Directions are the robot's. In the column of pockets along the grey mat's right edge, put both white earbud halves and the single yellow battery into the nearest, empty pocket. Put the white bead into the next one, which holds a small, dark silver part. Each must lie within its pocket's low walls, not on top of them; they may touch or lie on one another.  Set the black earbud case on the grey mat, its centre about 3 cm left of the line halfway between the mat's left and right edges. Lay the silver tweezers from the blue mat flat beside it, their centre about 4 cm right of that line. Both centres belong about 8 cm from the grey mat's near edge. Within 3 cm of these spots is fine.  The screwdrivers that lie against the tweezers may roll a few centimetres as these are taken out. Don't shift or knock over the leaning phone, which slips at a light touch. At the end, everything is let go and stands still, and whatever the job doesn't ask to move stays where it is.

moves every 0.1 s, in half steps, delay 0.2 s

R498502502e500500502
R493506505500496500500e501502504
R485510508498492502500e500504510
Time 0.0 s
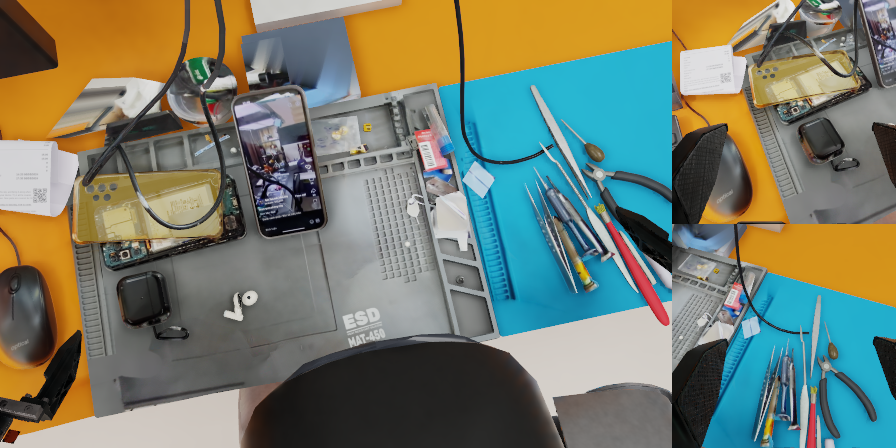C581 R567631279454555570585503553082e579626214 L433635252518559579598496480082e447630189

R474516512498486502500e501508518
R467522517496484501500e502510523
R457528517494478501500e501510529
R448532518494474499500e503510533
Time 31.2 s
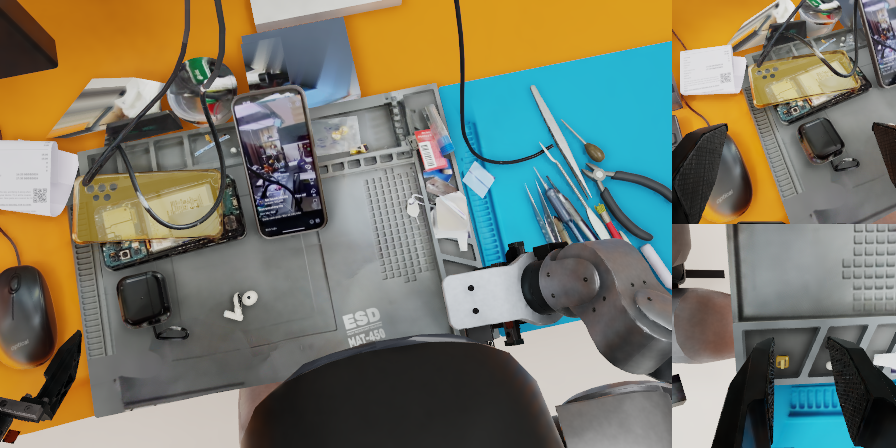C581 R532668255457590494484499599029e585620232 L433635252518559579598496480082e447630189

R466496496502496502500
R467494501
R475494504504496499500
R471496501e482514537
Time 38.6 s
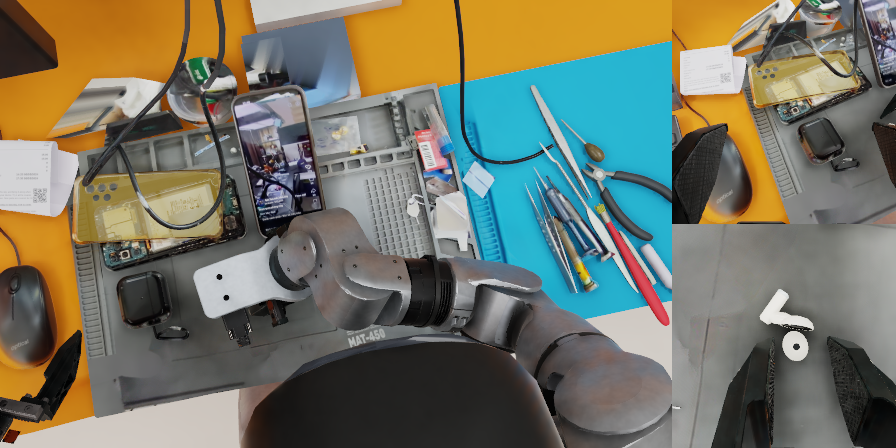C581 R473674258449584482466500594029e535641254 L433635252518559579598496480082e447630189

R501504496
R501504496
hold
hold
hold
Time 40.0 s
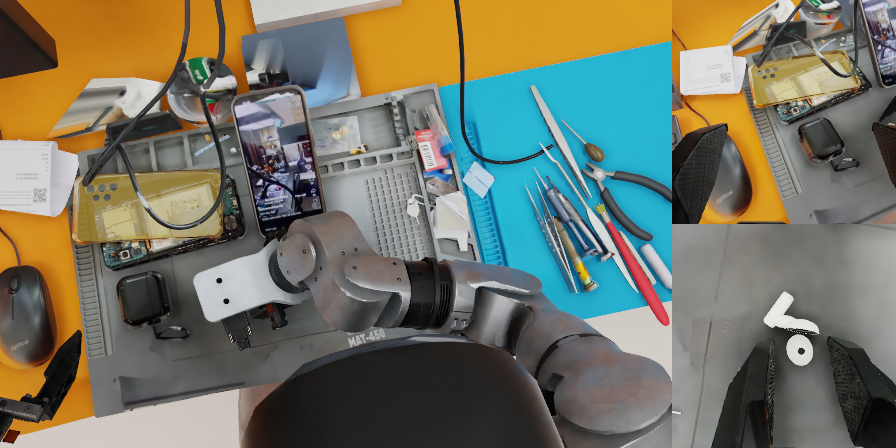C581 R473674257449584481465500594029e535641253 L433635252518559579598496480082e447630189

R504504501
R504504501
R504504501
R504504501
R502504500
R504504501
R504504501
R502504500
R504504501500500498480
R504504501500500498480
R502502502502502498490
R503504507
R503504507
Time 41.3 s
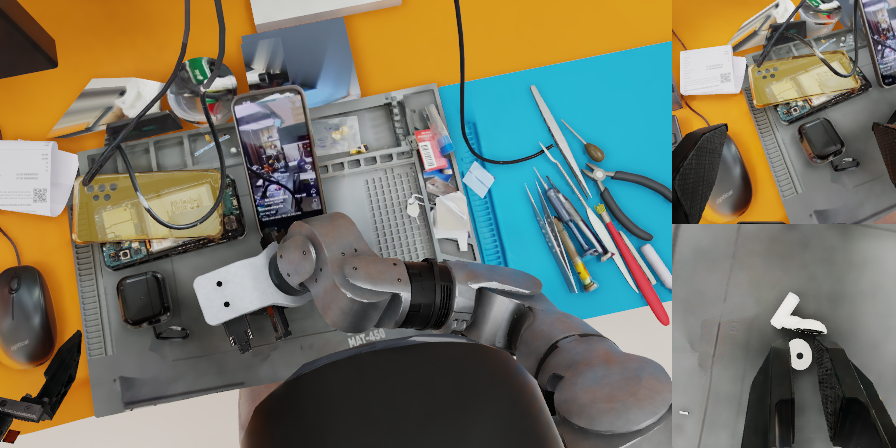C581 R473674256449584479464501593012e535641253 L433635252518559579598496480082e447630189

R503504507
R503504507
R503504507
R503504507
R503504507
R503504507
R503504507
R503504507
R503504507
R503504507
R503504507
R503504507
R503504507
R503504507
R503492507
R503480507
R503468507
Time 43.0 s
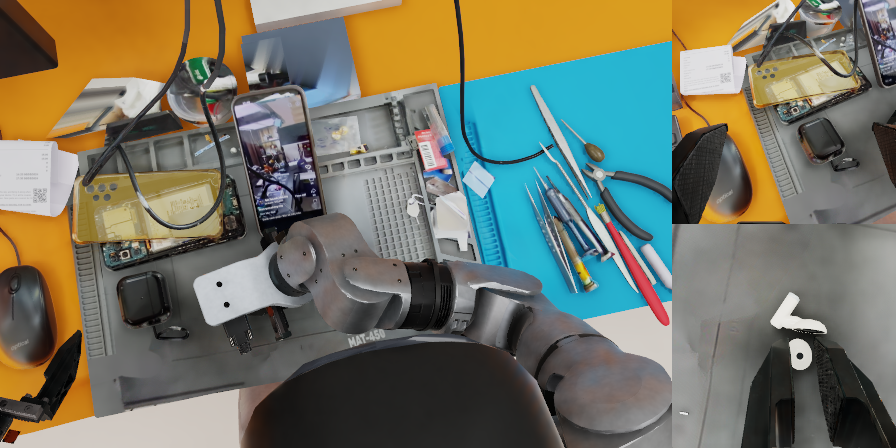C581 R473674256449584480464501593012e535641253 L433635252518559579598496480082e447630189

R497470504
R508476503
R518478503
R516478503
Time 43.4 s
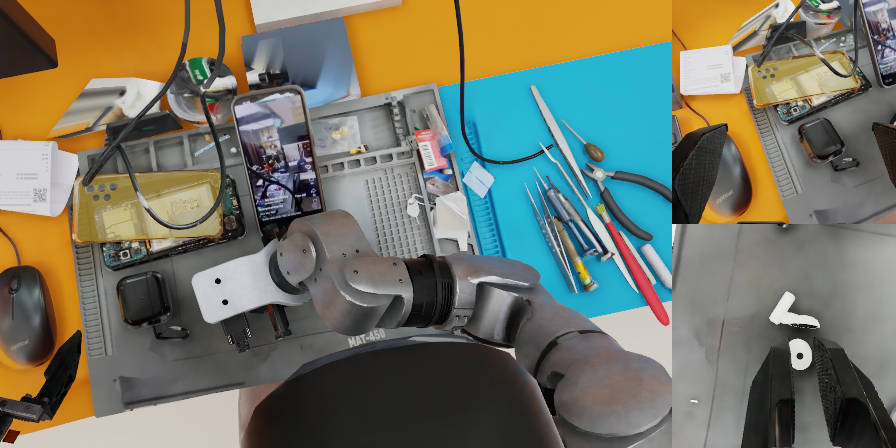C581 R474671256450585481466501594012e535640255 L433635252518559579598496480082e447630189

R518482503
R522488504
R528492503
R528492501
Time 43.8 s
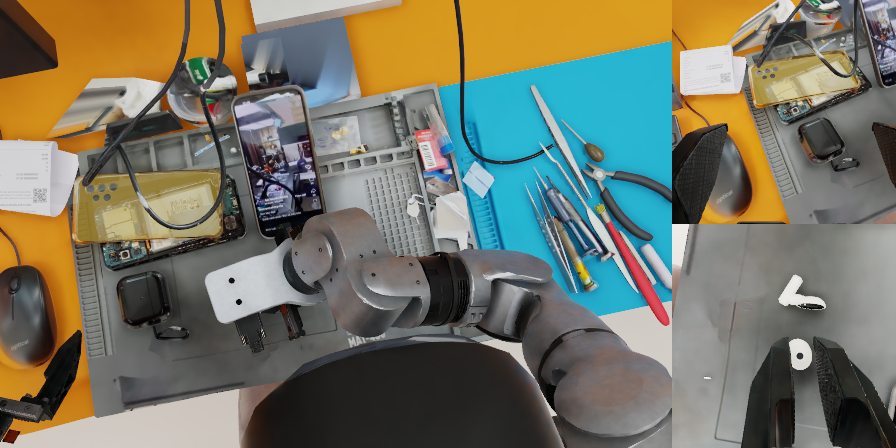C581 R478669256450585481466501594012e538640256 L433635252518559579598496480082e447630189

R528492501
R528490503
R528490503
R517490505
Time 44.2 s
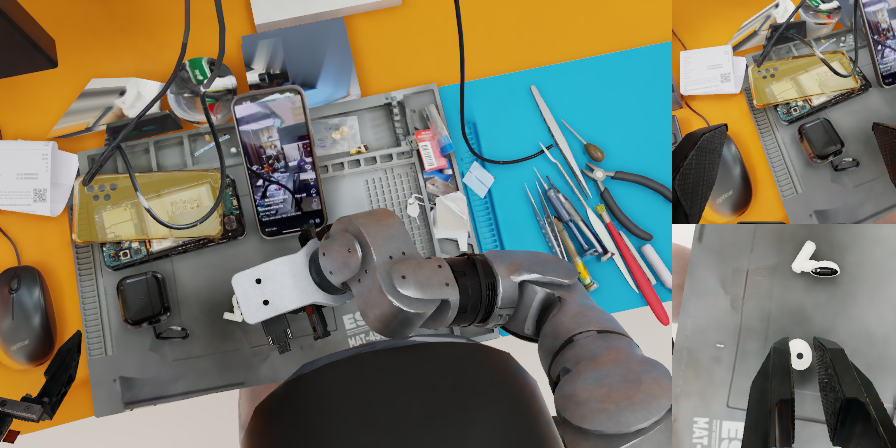C581 R484669256451585481466501594012e543640256 L433635252518559579598496480082e447630189

R515490505
R522492504
R528492505
R528490505
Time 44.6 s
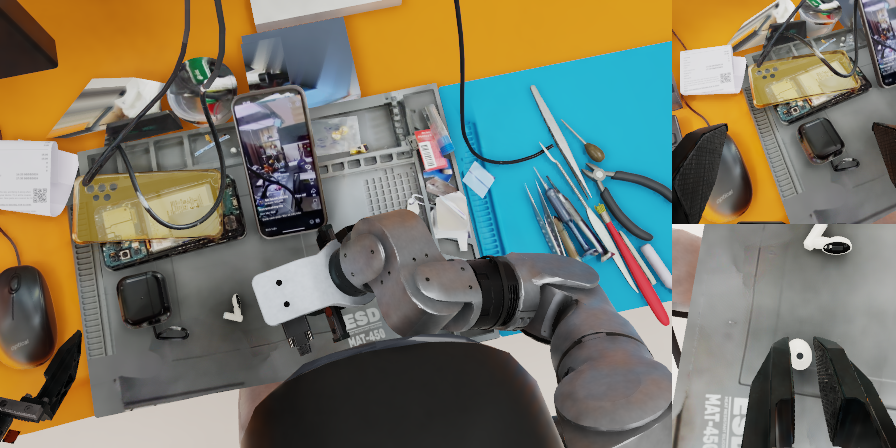C581 R488669255451585480465502594012e548640255 L433635252518559579598496480082e447630189

R526490504
R528490503e536490500
R528492503e537488498
R518492501
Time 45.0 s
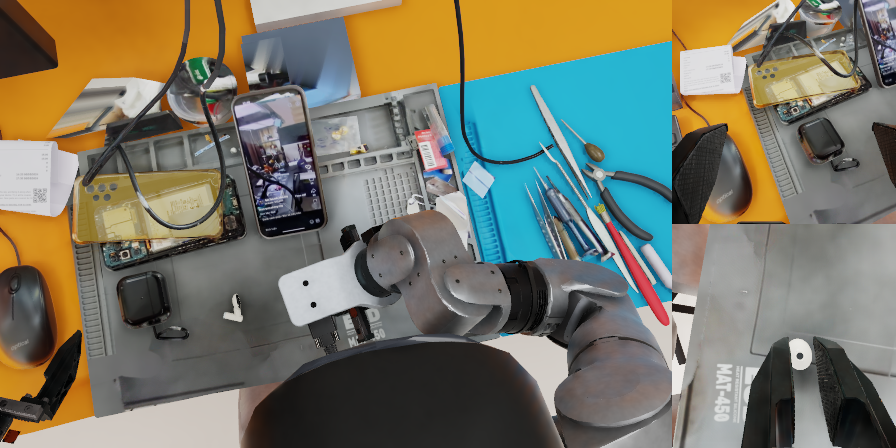C581 R494669256450585481466501594012e554640254 L433635252518559579598496480082e447630189

R516492503
R521492506
R530492505
R528490505
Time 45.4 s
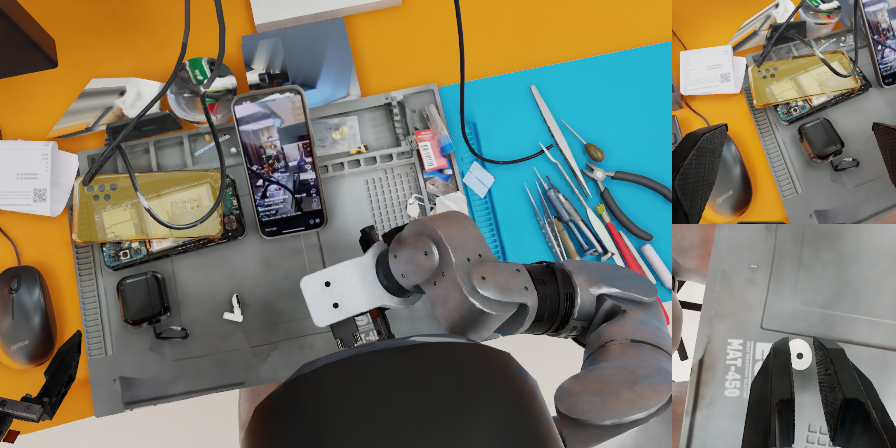C581 R499669255450585481466501594012e559639252 L433635252518559579598496480082e447630189

R528490505
R528492505
R530492503
R520492503
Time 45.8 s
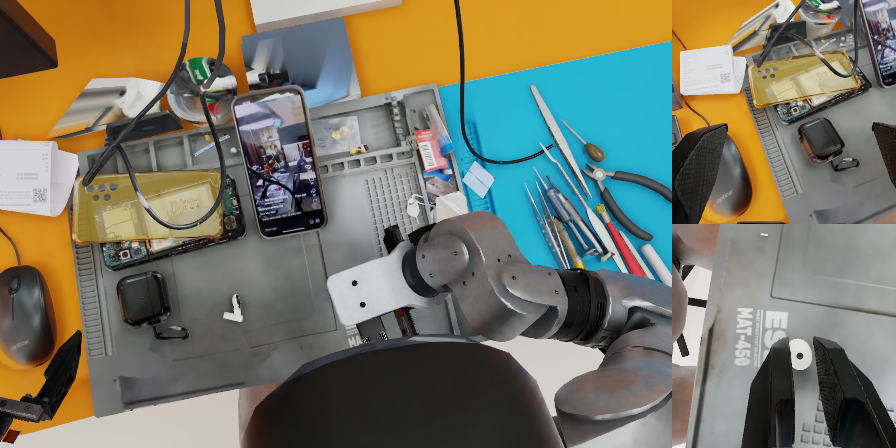C581 R505669255450585481466501594012e565637249 L433635252518559579598496480082e447630189

R519492505
R524494504
R532494503
R530492505
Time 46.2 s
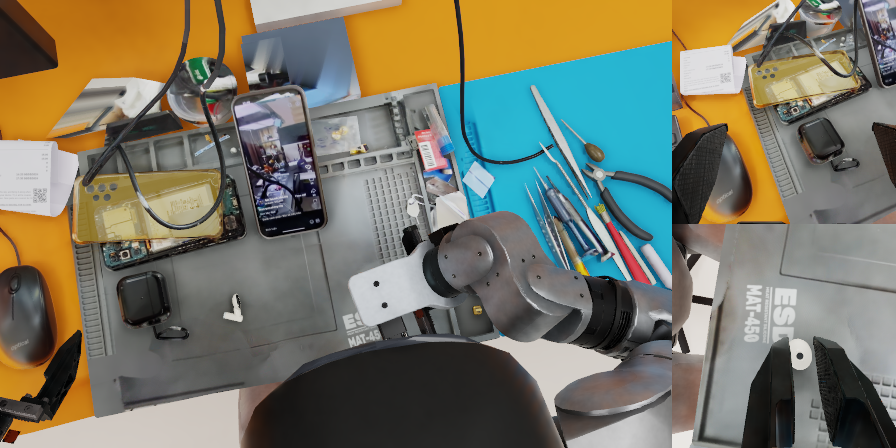C581 R509669255450584481466501594012e570636246 L433635252518559579598496480082e447630189

R529492507
R529492507
R530494505
R521494506
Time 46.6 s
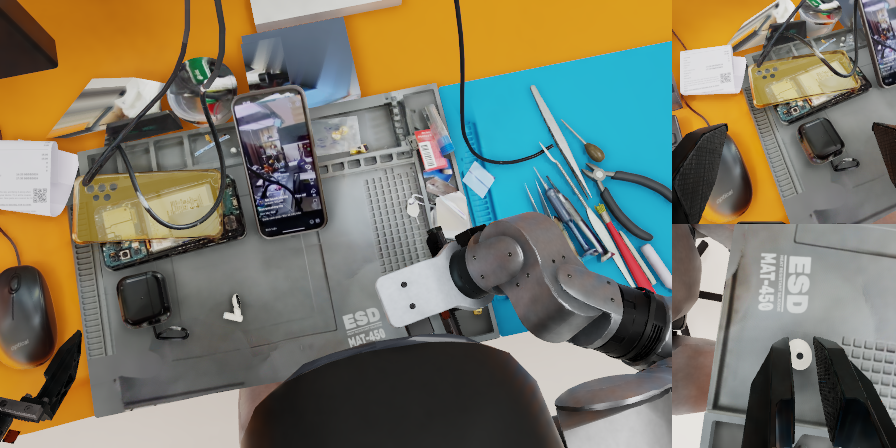C581 R516669255450584480466502594012e575633241 L433635252518559579598496480082e447630189

R521496508e522476491
R527496509e522474489
R532496503
R528494505
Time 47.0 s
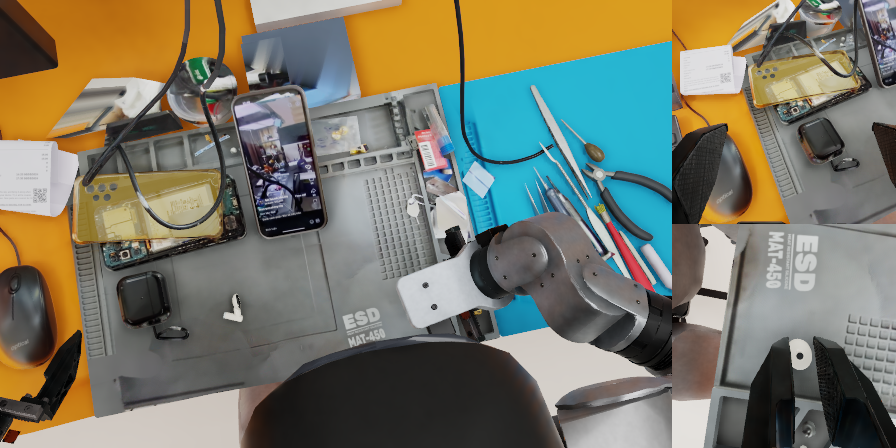C581 R520668255449584481466501594012e579629238 L433635252518559579598496480082e447630189

R527494509
R525496508
R525496506
R523496506
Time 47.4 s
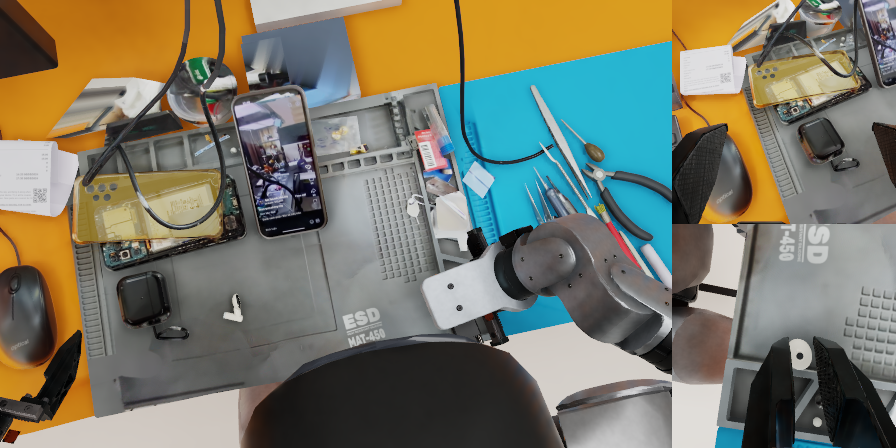C581 R525668254449584480466501594012e582625234 L433635252518559579598496480082e447630189

R521496508
R515496509
R513500506
R513504506
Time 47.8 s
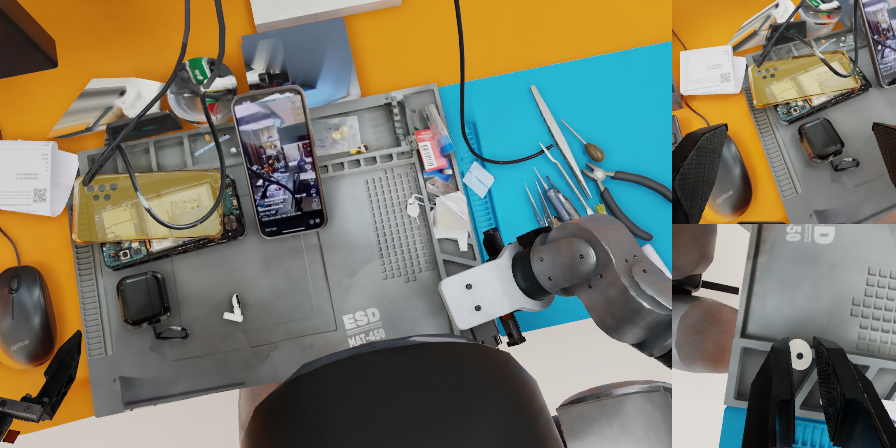C581 R529668254449584481466501594012e584623232 L433635252518559579598496480082e447630189

R513506504
R513504504
R513504504
R512504504
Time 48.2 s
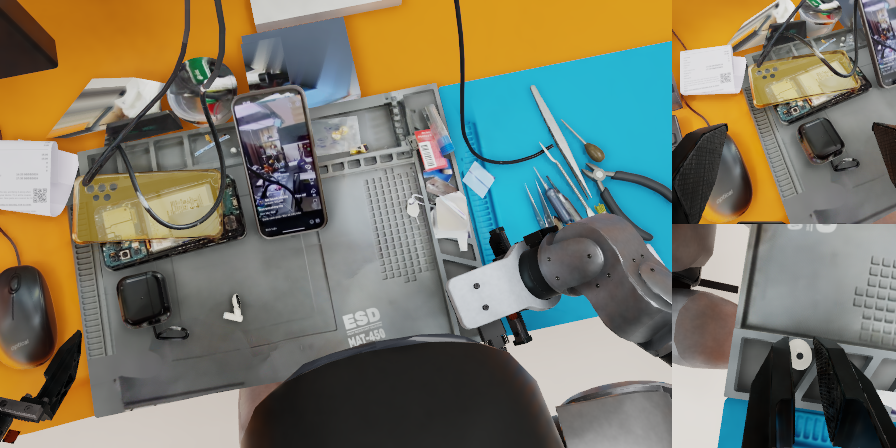C581 R530669255448584481466500594012e585622231 L433635252518559579598496480082e447630189

R512504504
R509502506
R507504505
R505506505
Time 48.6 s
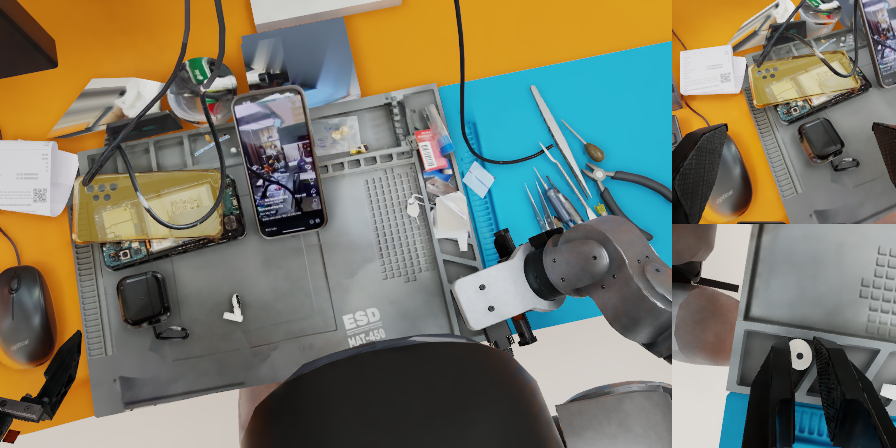C581 R532670254448584481466500594012e585621230 L433635252518559579598496480082e447630189

R503510505
R504510503
R504510503
R504510503
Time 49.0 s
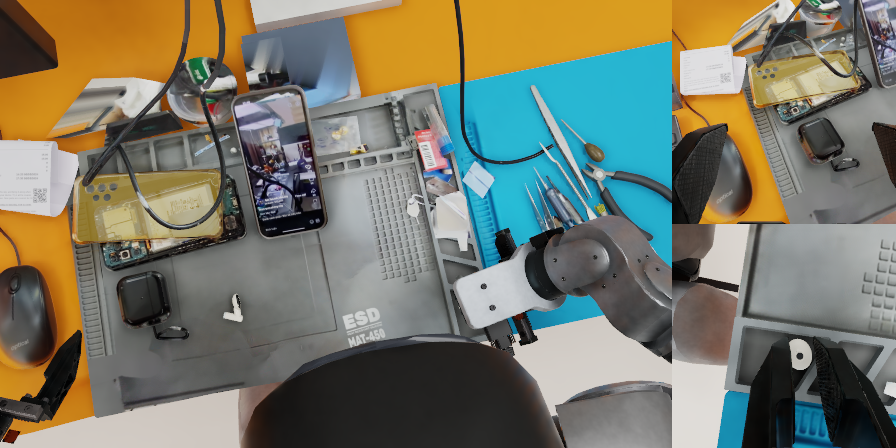C581 R532671255448583481466500594012e585622230 L433635252518559579598496480082e447630189

R504508503
R503504505
R503500505
R501498504
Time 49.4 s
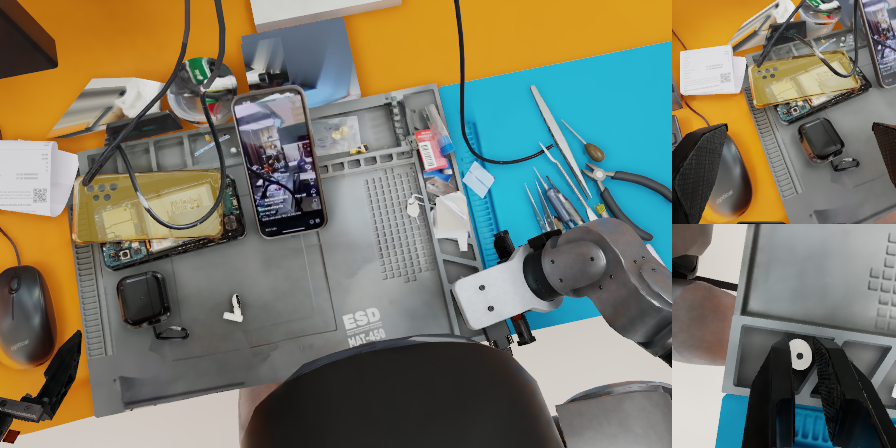C581 R532673254448583481466500594012e584622230 L433635252518559579598496480082e447630189

R501498504
R502500502
R502500502
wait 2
R502498502500498500512
R502498502500498500512
R502500500500500500507
